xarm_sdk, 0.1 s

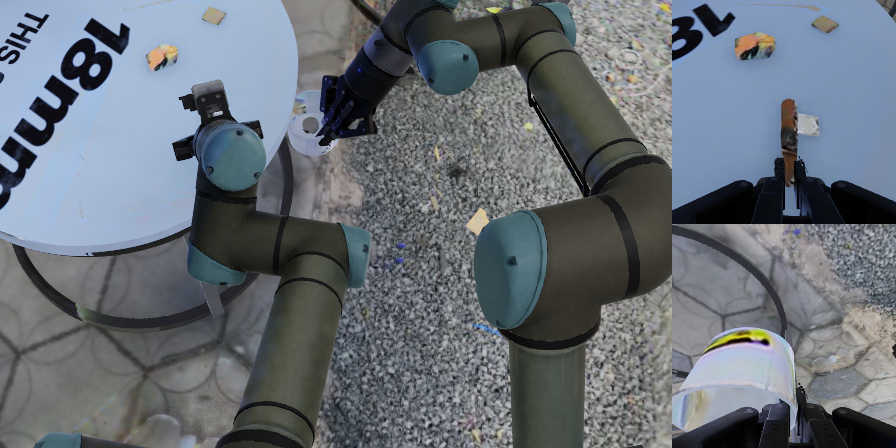R 641 68 441, -27 59 -76, -93 -37 4, 7. L 627 240 533, 57 10 -81, 13 -99 -4, 10. Camera 2 173 1655, 37 -7 -93, -19 -98 0
right.set_servo_cartesian([640.7, 67.7, 440.7, 176.9, 40.5, -70.1])
right.set_gripper_position(65)
left.set_servo_cartesian([626.6, 239.6, 532.9, -177.5, -35.5, 5.7])
left.set_gripper_position(95)

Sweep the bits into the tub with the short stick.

right.set_gripper_position(0)
left.set_servo_cartesian([627.6, 229.6, 532.0, -177.4, -35.5, 5.8])
left.set_gripper_position(0)
